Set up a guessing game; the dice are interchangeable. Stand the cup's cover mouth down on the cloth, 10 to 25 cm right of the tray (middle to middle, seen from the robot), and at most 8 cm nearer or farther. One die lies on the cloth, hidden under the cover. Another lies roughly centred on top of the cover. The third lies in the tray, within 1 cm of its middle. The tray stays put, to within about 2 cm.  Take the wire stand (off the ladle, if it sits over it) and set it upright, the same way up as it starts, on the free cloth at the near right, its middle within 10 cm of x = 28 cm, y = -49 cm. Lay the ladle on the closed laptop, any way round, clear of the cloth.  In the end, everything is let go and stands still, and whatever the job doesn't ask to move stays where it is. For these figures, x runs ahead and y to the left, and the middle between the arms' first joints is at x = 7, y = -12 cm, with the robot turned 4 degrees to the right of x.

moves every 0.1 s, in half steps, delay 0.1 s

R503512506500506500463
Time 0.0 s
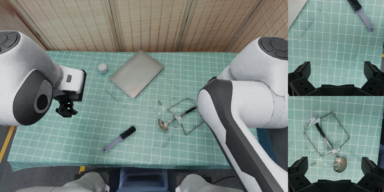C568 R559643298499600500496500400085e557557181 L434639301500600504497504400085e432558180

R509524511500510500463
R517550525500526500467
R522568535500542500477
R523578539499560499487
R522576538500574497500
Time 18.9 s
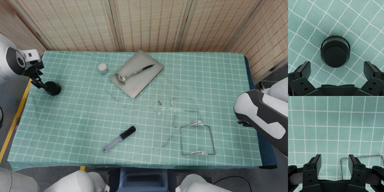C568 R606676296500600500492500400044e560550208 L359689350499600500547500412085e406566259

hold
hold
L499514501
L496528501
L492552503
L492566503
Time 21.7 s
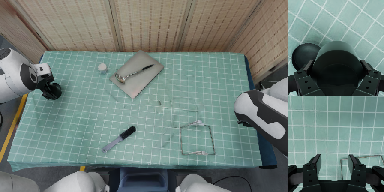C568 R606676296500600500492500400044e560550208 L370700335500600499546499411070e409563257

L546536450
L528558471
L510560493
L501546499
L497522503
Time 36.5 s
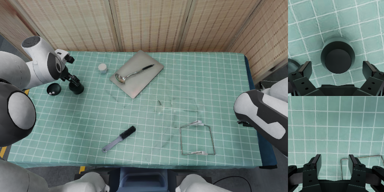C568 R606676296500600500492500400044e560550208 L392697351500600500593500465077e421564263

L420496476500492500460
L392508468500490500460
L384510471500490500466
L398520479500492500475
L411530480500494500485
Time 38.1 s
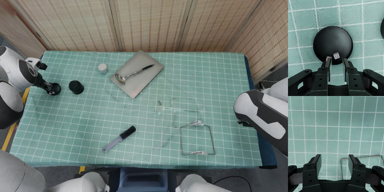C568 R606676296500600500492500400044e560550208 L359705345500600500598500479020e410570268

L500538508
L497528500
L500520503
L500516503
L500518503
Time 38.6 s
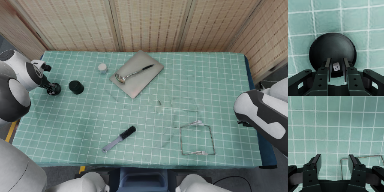C568 R606676296500600500492500400044e560550208 L359713347500600499598500481020e408575272

L499512501
L497504500
hold
L499500499
L501500499
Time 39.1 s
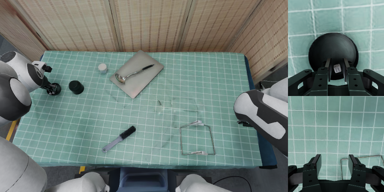C568 R606676296500600500492500400044e560550208 L359714347500600500598500481020e408576273

hold
L500500500501500501481
L500500500501500501481
L501500499500500500485
L501500499500500500489
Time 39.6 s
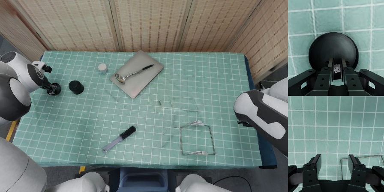C568 R606676296500600500492500400044e560550208 L359714346500600500598500481012e408576273

L500500500500500500489
L500500500500500500489
hold
L502496507
L500492514
L499492527
L496496533
L495506526
L497510514
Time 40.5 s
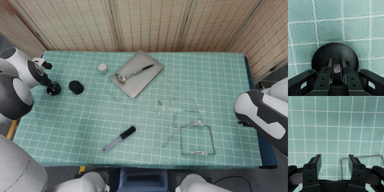C568 R606676296500600500492500400044e560550208 L359713351500600500598500480012e408577274

L497508503499500501514
L497502503500500500507
L497500503500500500507
hold
L497488500
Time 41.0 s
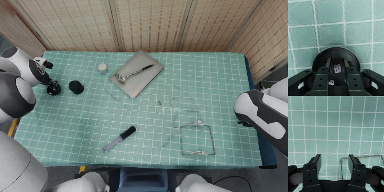C568 R606676296500600500492500400044e560550208 L359714352500600500598500480018e408578275

L497474500
L496454493500510500500
L494444486499520501500
L485454463499532501500
L474466447500540500500
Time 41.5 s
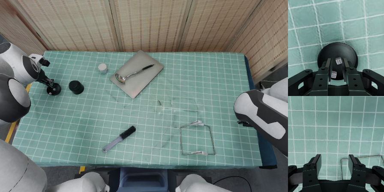C568 R606676296500600500492500400044e560550208 L358705351499600500595501470018e409574271

L475484448500526500500
L482488464500512500500
L498496490
hold
hold
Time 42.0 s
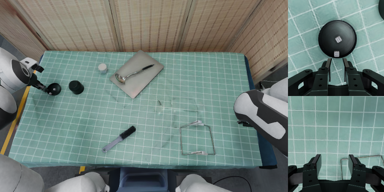C568 R606676296500600500492500400044e560550208 L353702343500600500589500454018e407569265

hold
L503508506
L507518513
L509532520
L506538520
L503536511
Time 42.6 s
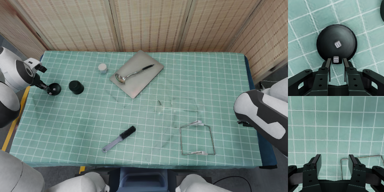C568 R606676296500600500492500400044e560550208 L355706345500600500589500454018e407572268

L500532506
L499524501
L500520503
L500516503
L500514503
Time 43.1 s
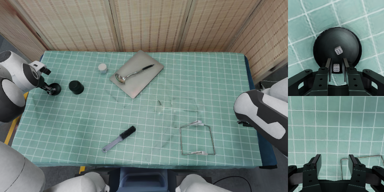C568 R606676296500600500492500400044e560550208 L355713345500600499589500454018e405576271

L497510500
L497504500
L499498499
L499498499
hold
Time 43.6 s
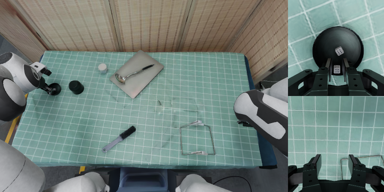C568 R606676296500600500492500400044e560550208 L355715345500600500589500454018e405577272

hold
L501498499500500500482
L503500500500500500482
L500500500500500500486
L500500500500500500491
L500500500500500500491
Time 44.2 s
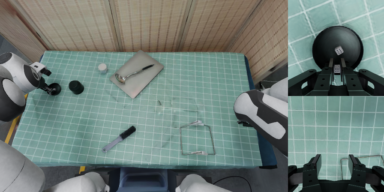C568 R606676296500600500492500400044e560550208 L355714345500600500589500454010e405576271

L500500500500500500491
L501492504
L503484506
L501462504
L500444500
L507418498
L517404497
L550422501
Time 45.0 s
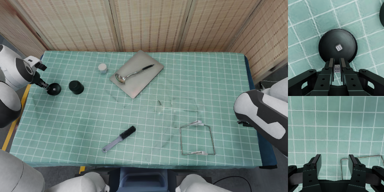C568 R606676296500600500492500400044e560550208 L356701347500600500589500454010e409570267

L574446504
L608478509
L623484513
L613486512
L599486510
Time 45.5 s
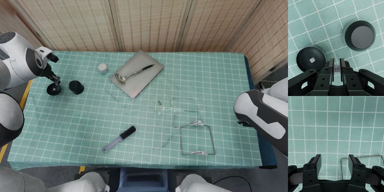C568 R606676296500600500492500400044e560550208 L380689349500600500589500454010e418562259

L561490506
L540494502
L511498500
hold
hold
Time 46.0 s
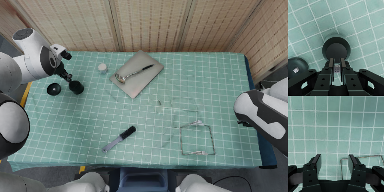C568 R606676296500600500492500400044e560550208 L393688351500600500589500454010e423560257

hold
hold
hold
hold
hold
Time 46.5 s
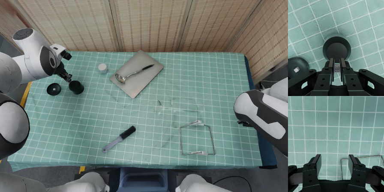C568 R606676296500600500492500400044e560550208 L393688351500600500589500454010e423560258

L503510506
L506520511
L509534517
L509542520
L506536514
L502528507
L500516503
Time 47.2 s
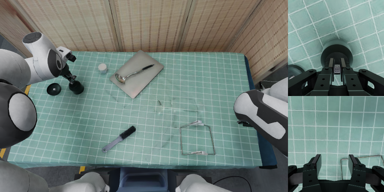C568 R606676296500600500492500400044e560550208 L395696354499600499589500454010e422564263

L501512501
L501508501
L501506501
L501504501501500499514
L501504501501500499513
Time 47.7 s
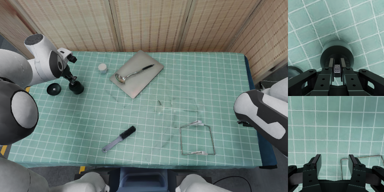C568 R606676296500600500492500400044e560550208 L395698354499600499589500454010e422565264

L501504501501500499513
hold
hold
hold
hold
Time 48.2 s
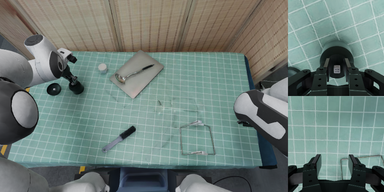C568 R606676296500600500492500400044e560550208 L395698354500600500589500454023e422564264

L500484500
L500470500
L491430494
L481404490
L453386480
L436388471
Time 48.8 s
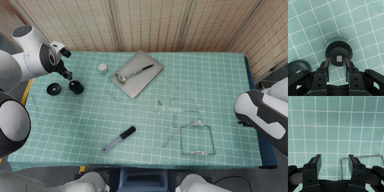C568 R606676296500600500492500400044e560550208 L392683353500600501589500454023e422560257

L432402470
L442410474
L464438482
L477462486
L493488493
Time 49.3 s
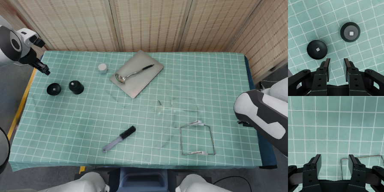C568 R606676296500600500492500400044e560550208 L378661348500600501589500454023e422555245

L497496497
hold
hold
hold
hold
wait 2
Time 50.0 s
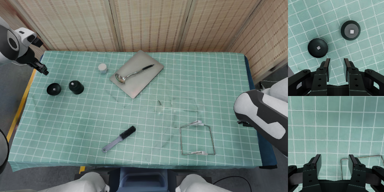C568 R606676296500600500492500400044e560550208 L377660347500600500589500454023e422555245

hold
hold
hold
hold
hold
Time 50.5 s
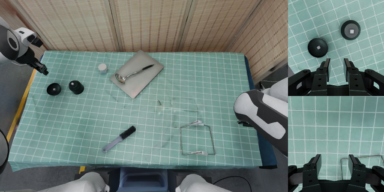C568 R606676296500600500492500400044e560550208 L377660347500600500589500454023e422554245

hold
hold
hold
hold
hold
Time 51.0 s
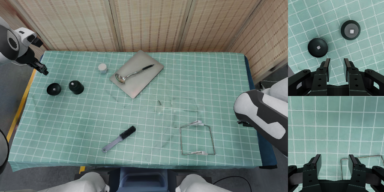C568 R606676296500600500492500400044e560550208 L377660347500600500589500454023e422554245

hold
hold
hold
hold
hold
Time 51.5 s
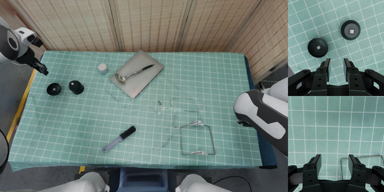C568 R606676296500600500492500400044e560550208 L377660347500600500589500454023e422554245

done
